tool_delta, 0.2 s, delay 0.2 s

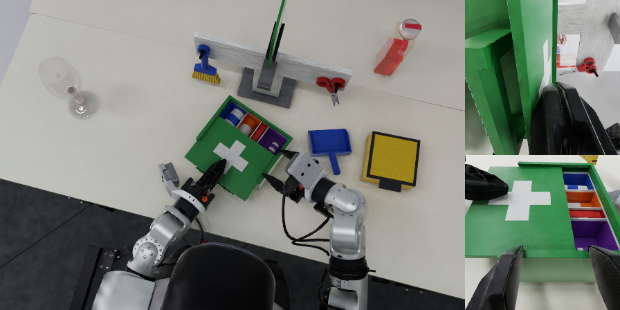R 86 863 208, -73 42 54, 59 -1 80, 50. L -21 864 209, 59 15 80, 9 -99 11, 0. Camera 940, 0 97 26, 100 0 0

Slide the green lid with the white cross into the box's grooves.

R497499500500498502501 L498498466507499500500
